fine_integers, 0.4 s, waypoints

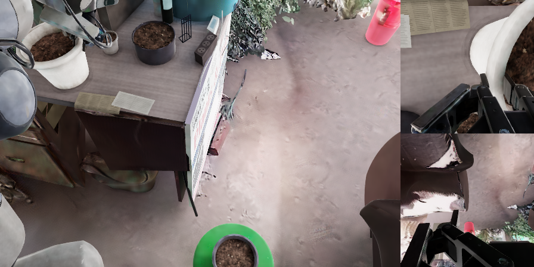R 348 -389 578, 49 0 -87, 1 100 1, 88. L 595 651 433, -5 33 -94, -15 93 33, 24. Camera 48 36 1111, 49 21 -84, 39 -92 0
34765,-38904,57846,157,26248,86,8770,59502,65139,43267,2415,-30592,-5224,2409

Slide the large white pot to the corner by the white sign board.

34763,-38906,57849,157,26248,85,8774,62099,48517,42975,2760,-30490,-5318,28
